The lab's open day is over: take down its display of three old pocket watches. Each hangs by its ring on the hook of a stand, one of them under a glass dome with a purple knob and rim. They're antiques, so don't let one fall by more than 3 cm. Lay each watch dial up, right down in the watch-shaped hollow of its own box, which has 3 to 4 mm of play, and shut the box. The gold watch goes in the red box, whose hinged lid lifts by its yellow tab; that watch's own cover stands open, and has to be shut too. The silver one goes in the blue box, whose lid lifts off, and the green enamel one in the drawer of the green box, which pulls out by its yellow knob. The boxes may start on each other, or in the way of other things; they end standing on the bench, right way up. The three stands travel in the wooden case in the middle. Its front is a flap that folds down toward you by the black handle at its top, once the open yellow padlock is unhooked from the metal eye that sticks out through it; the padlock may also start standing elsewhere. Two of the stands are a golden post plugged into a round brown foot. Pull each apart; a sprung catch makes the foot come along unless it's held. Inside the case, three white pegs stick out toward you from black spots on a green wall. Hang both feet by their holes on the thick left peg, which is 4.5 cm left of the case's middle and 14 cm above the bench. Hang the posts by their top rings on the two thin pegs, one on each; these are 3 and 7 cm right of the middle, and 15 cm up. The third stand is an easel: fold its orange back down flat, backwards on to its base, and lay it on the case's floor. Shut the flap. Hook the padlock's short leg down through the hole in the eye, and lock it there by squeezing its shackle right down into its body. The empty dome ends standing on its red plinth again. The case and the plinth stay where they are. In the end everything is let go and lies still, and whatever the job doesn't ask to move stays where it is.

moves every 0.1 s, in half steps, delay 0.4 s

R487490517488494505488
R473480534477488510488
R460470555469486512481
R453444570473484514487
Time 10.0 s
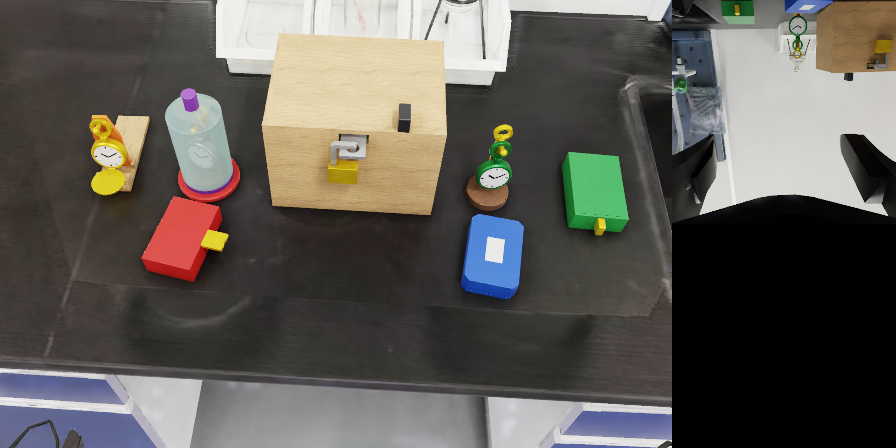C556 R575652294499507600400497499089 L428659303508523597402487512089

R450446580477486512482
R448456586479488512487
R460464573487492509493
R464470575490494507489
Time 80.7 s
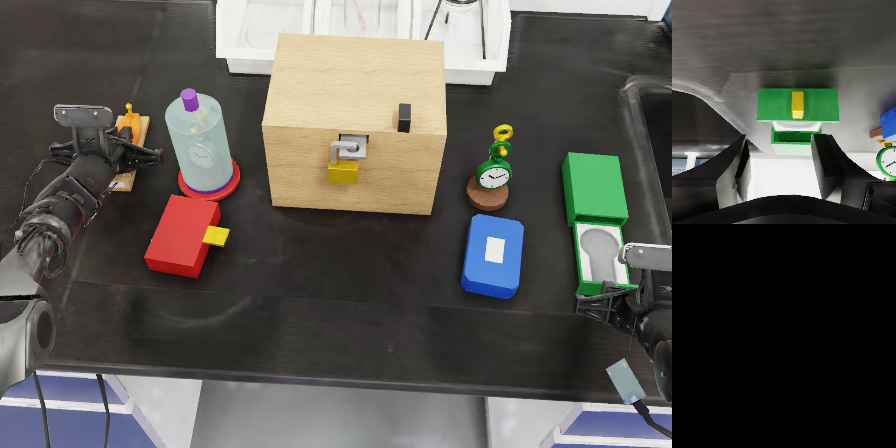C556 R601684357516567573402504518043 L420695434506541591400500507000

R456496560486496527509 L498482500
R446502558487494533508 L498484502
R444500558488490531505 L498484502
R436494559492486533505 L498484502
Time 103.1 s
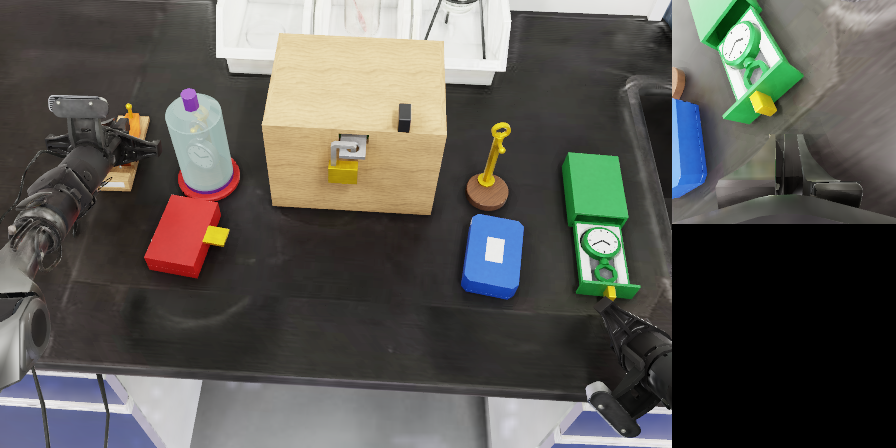C556 R597696350493567574566559453000 L420690434507540591400501507000

R504494582
R504490582
R506488580500498494500
R504488558500498494500
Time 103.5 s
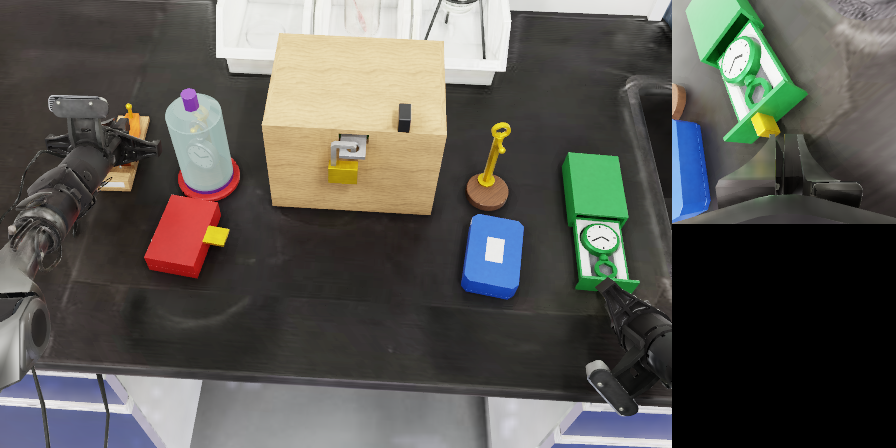C556 R599697359493567574564560452000 L420690434507540591400501507000

R506486550500500494500
R508484548502500494500
R510480547502500494500
R509478543501500492500
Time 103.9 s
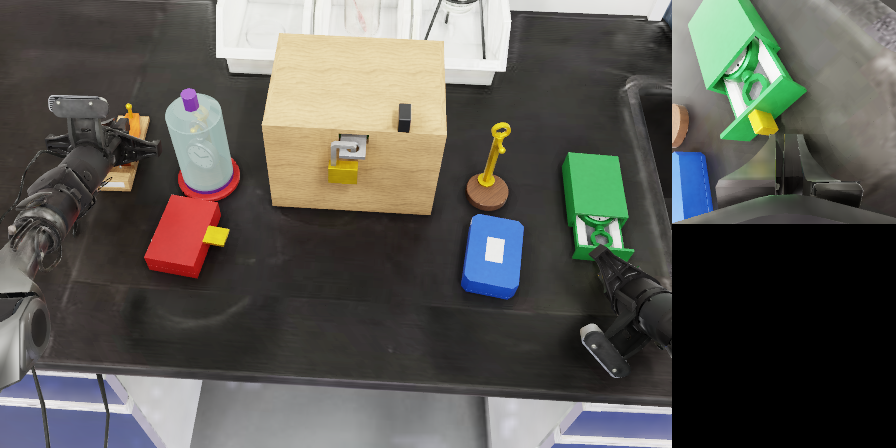C556 R600698371492567574565560452000 L420690434507540591400501507000

R508478529501502492500
R510476525503502492500
R510476525503502492500
R512474527503502492500
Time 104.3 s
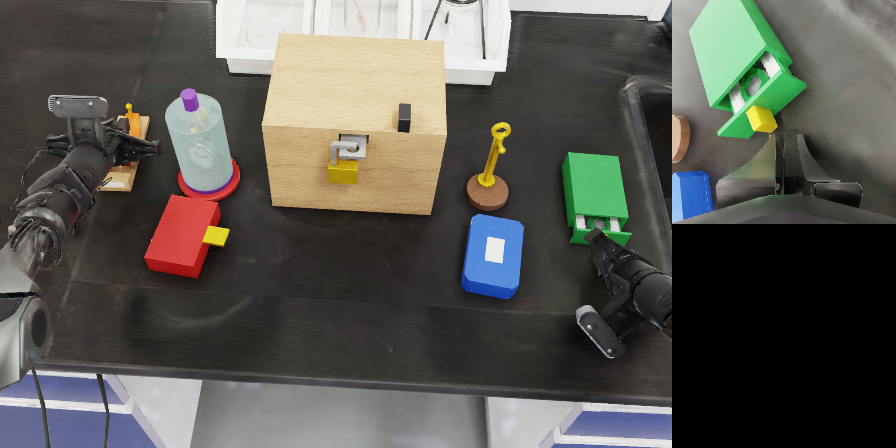C556 R600699377491568573564560453000 L420690434507540591400501507000

R512474527503502492500
R512474527503502490500
R512474527503504490500
R512474521503504490500
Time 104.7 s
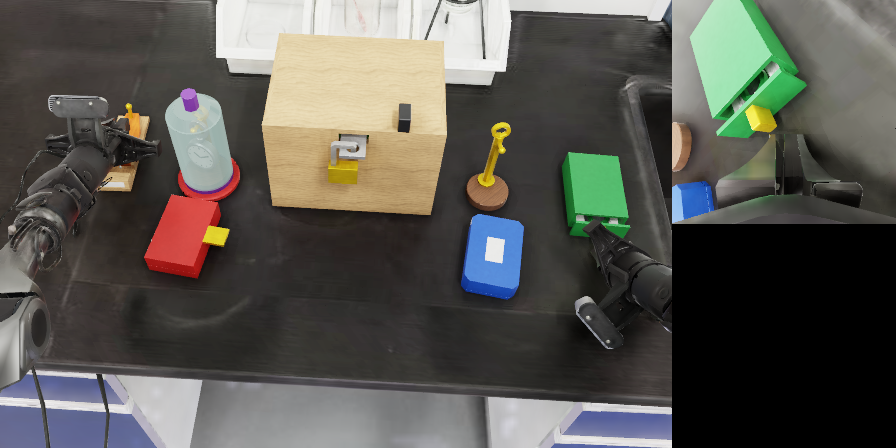C556 R600700380490568573564560453000 L420690434507540591400501507000

R511474517503504490500
R513476513503504490500
R515474511503504490500
R515474511503504490500
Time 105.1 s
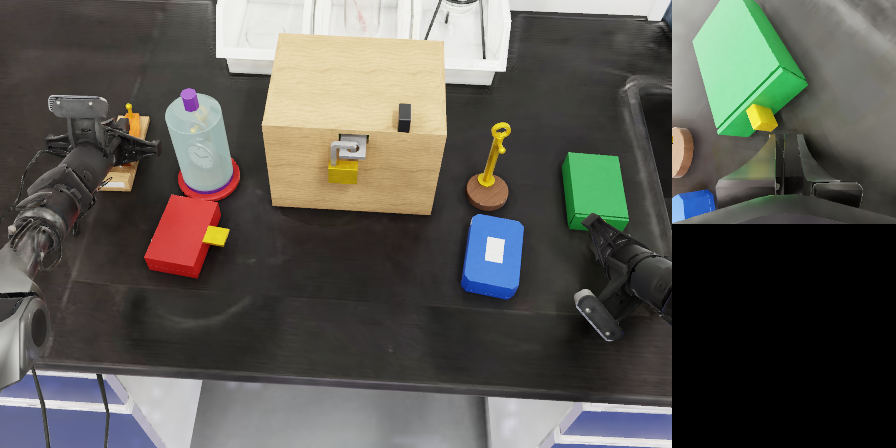C556 R600700382490568573564560453000 L420690434507540591400501507000

R515476509503504490500
R513476509503504492500
R513478507504504494500
R510480505
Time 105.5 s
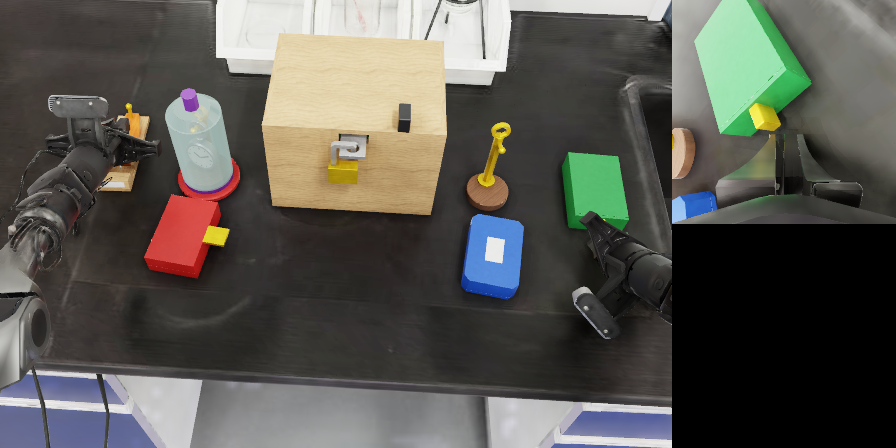C556 R599700382490568573565560453000 L420690434507540591400501507000

R508482505
R504484504
R502490504
R502494502
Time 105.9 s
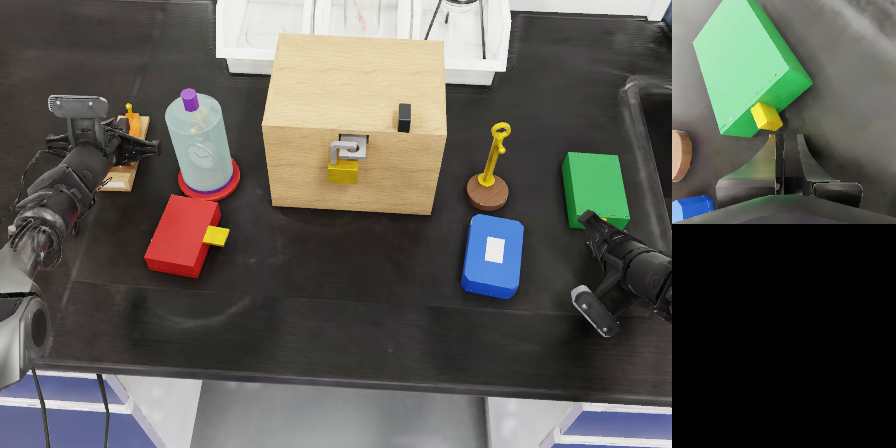C556 R600699383493568573566558452000 L420690434507540591400501507000

hold
hold
hold
R496488472
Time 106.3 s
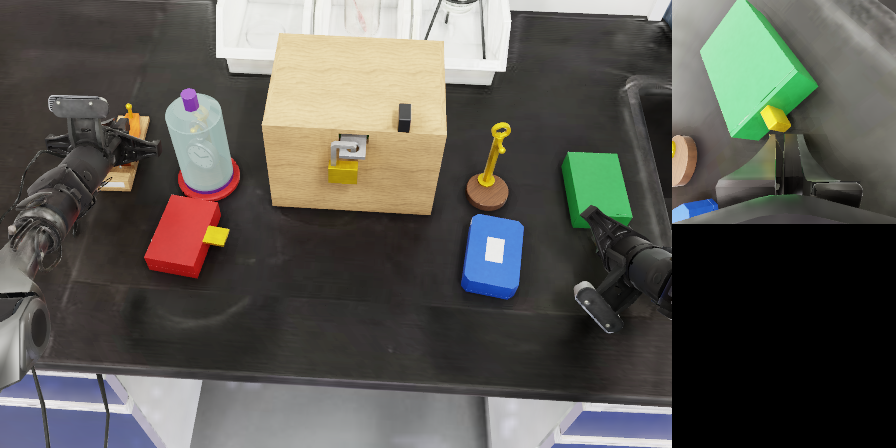C556 R601697384494567574567558453000 L420690434507540591400501507000

R492476446500500502500
R463476441501500514514
R436482449502502528508
R427492465502500532505
R416492472505502538504
R404488475507502542506
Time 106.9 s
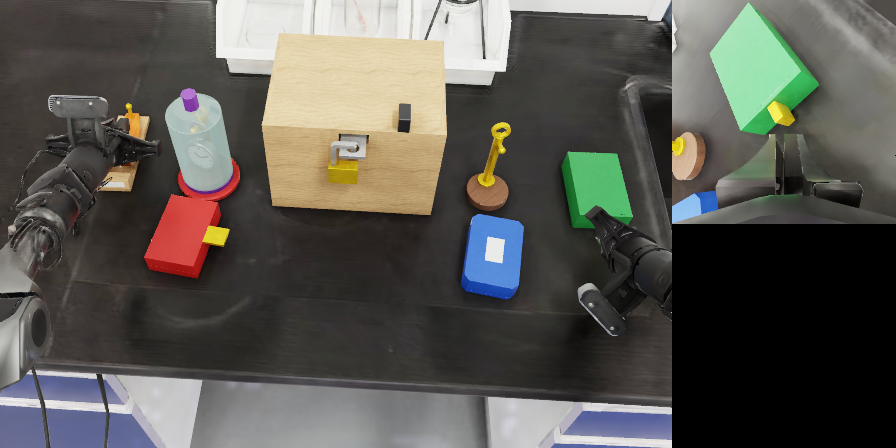C556 R600692379495566575566558453003 L420690434507540591400501507000

R416492478505500538500
R414486481507502542507
R408480481510504545507
R427488484507504540500
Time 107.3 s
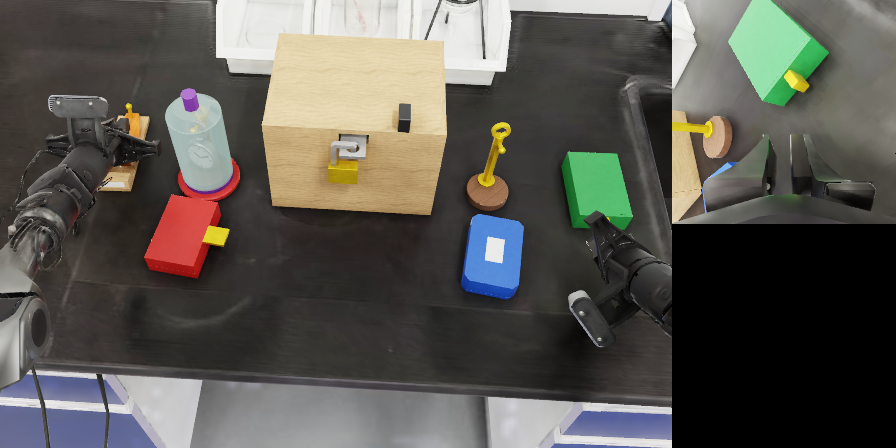C556 R591688374488563577553570452013 L420690434507540591400501507000

R423482490509506541507
R417476492512506545507
R413468495514510553509
R412462499516512555506
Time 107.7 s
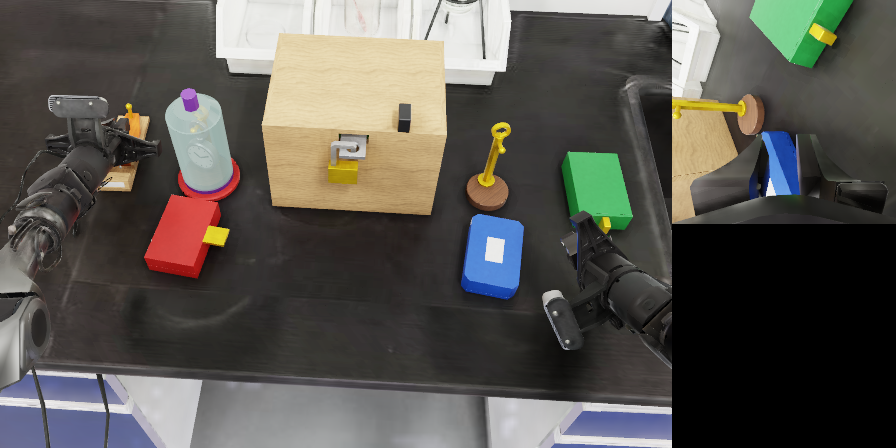C556 R581684372481556580538580453019 L420690434507540591400501507000

R416460502516514557508
R420458506516516557505
R425458510516516557507
R429456514518516555505
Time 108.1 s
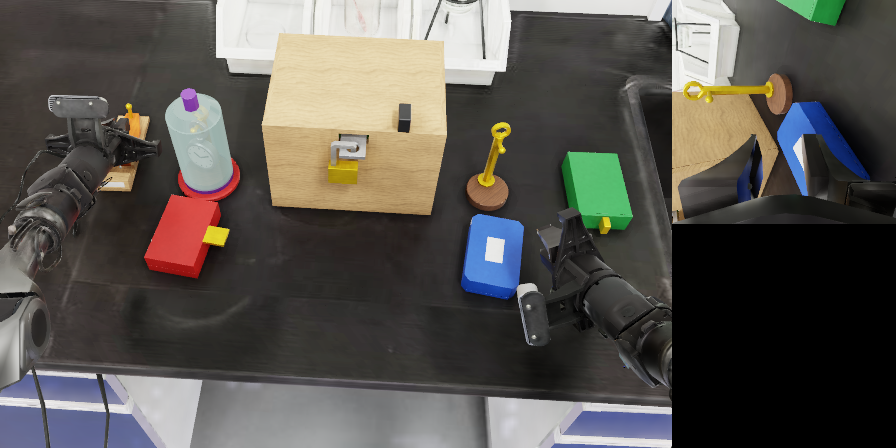C556 R571679371477548585518588455030 L420690434507540591400501507000

R431458515516516555507
R433458515516518555505
R435460517516518555506
R439458519518518555500
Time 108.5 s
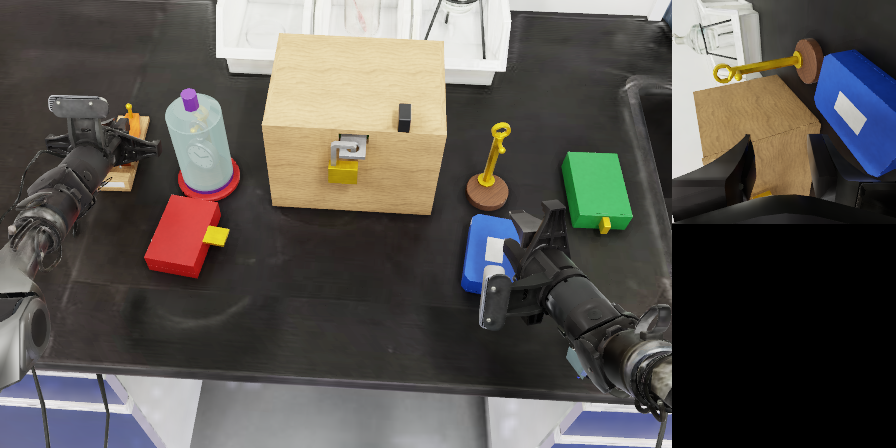C556 R561673372475538589494591459037 L420690434507540591400501507000

R441462521518518553506
R445468520518520551500
R447474518516520551505
R451476518516522549500
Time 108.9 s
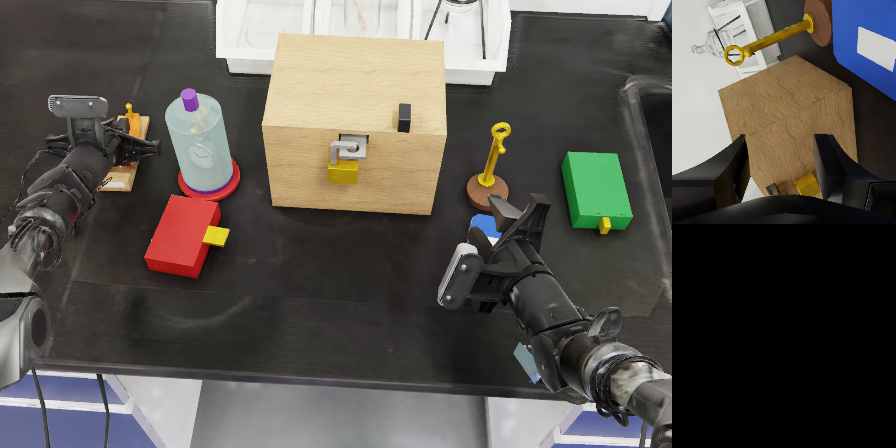C556 R550667375478527594462586466046 L420690434507540591400501507000

R453478516514522549505
R453480514514522547500
R453484512514524547505
R453490512512524545500
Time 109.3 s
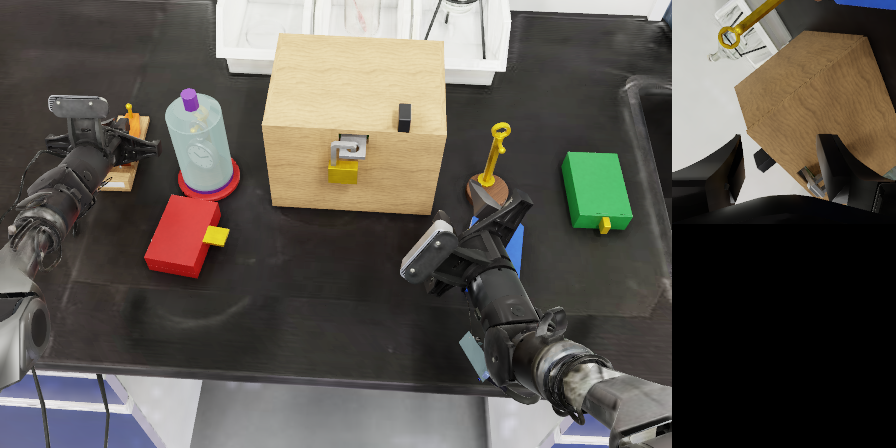C556 R542664377483520596440576474051 L420690434507540591400501507000

R453496514511524543500
R453500514509524543500
R447506516507522542500
R443512520505522542500
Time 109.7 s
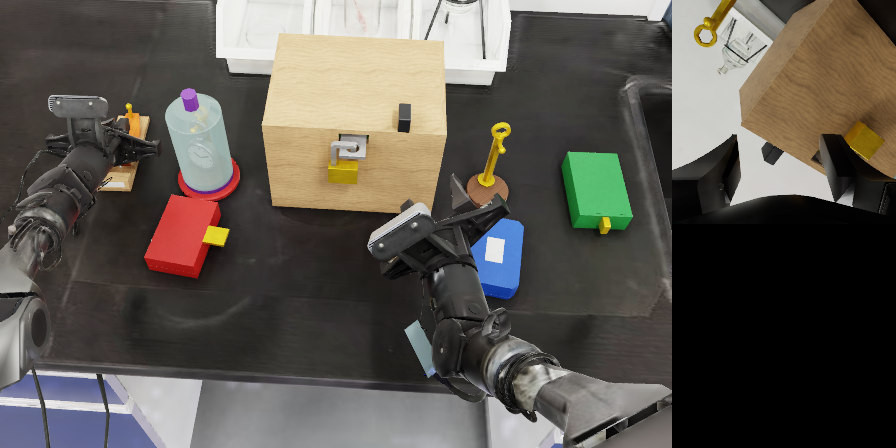C556 R533663379493516598417554485057 L420690434507540591400501507000

R440516523503518538500
R443516520502516532500
R451514518504512524500
R459514511503508516500
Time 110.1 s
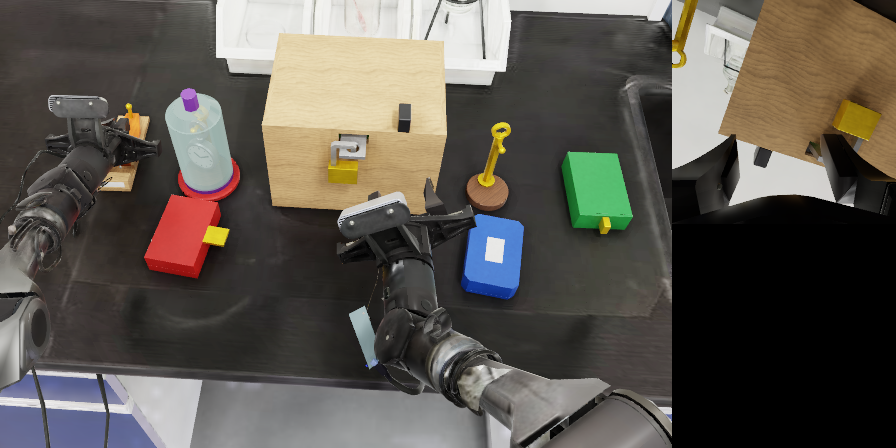C556 R523665382502518598405530496058 L420690434507540591400501507000

R467512509503504510500
R470508506504502506500
R474504504504500504500
R476502502506500500500
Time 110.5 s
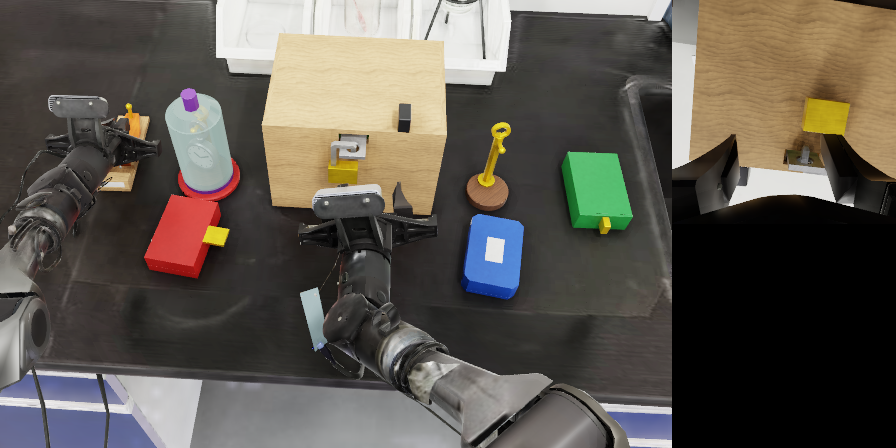C556 R515669385507521597401510505058 L420690434507540591400501507000

R476500502506500498500
R476500504506498498500
R478500504506498498500
R482498503506498496500
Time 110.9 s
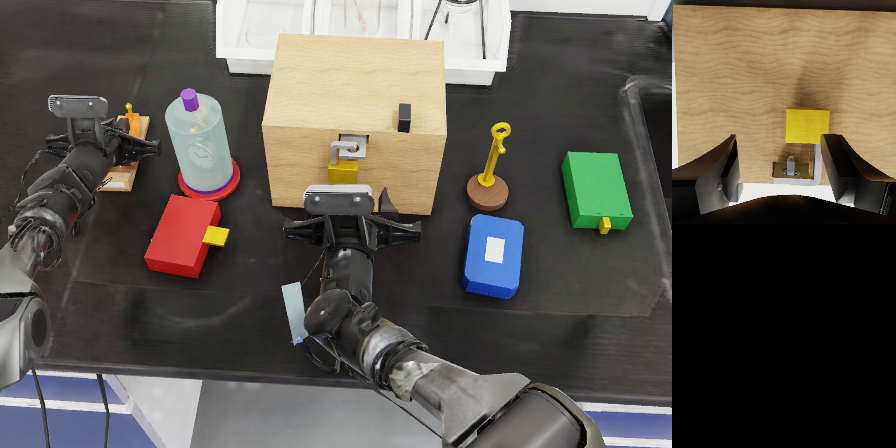C556 R512671385508524597400502508058 L420690434507540591400501507000

R486496501508498493500
R490494501507496489500
R492492501507496489500
R494492500509496489500
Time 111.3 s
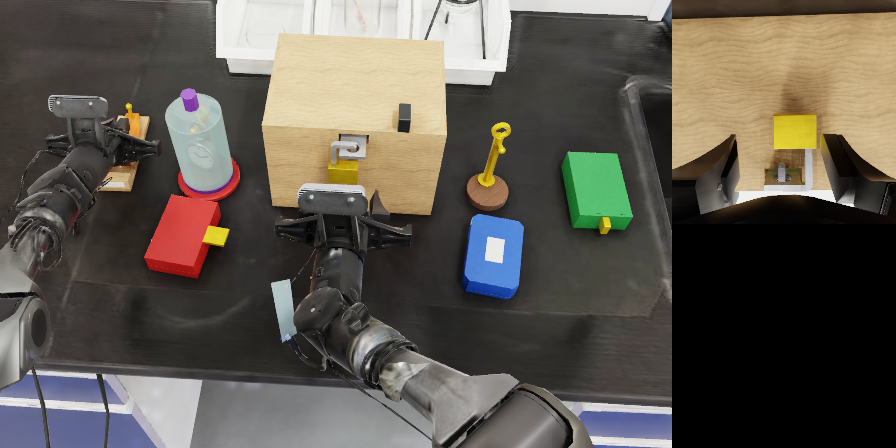C556 R509672386508526596401496509058 L420690434507540591400501507000

R494490500509496487500
R494490500507496489500
R496492500505498492500
R500494500506500494500
R504496500
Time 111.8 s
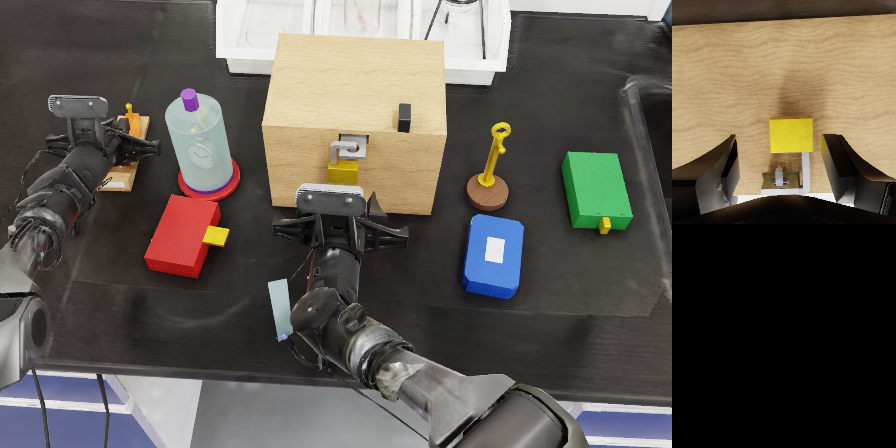C556 R508673386508526596400496509058 L420690434507540591400501507000

hold
hold
hold
hold
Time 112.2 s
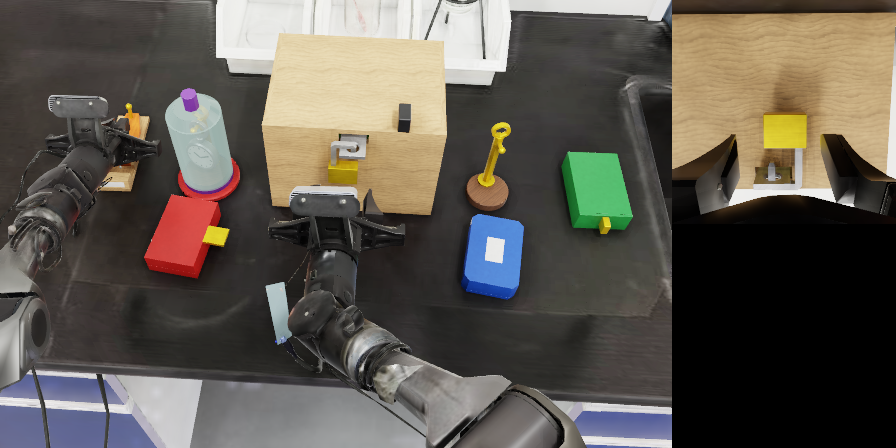C556 R507672386507522597400500507058 L420690434507540591400501507000

R503504512
R504506524
R504504522
R505500518
R503498510
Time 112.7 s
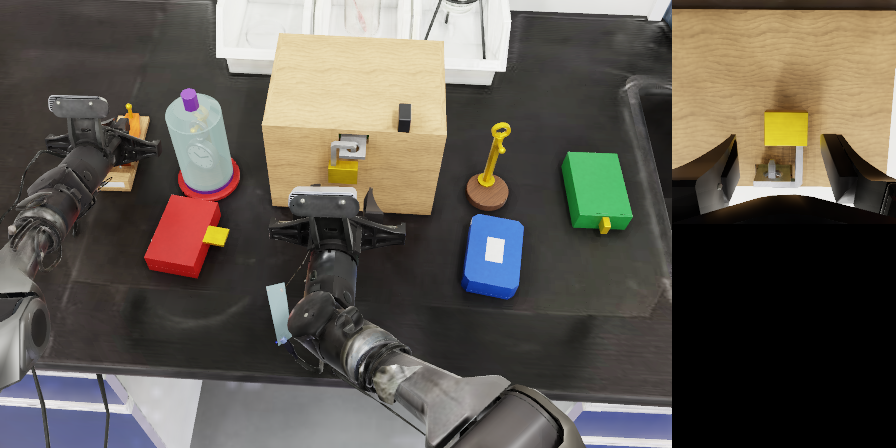C556 R507672386507522597400500507058 L420690434507540591400501507000

R499496508
R498496506
R498496506
R500498506
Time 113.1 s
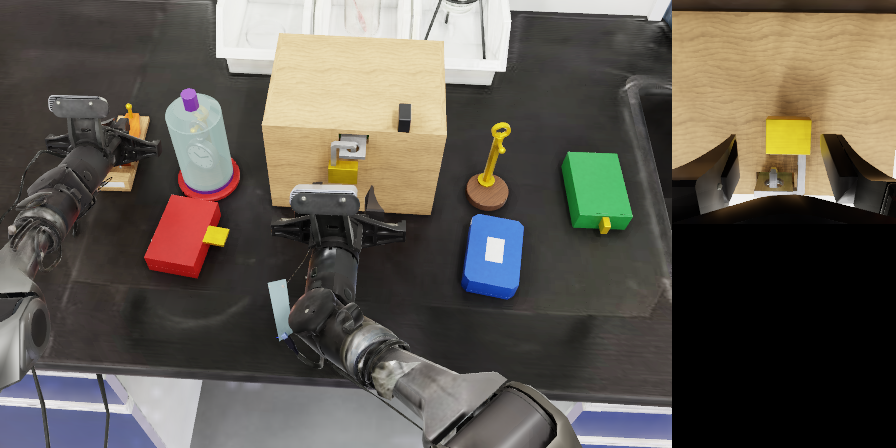C556 R508673388508521597400501508058 L420690434507540591400501507000

R500500504
R502504520
R503508536
R504508532
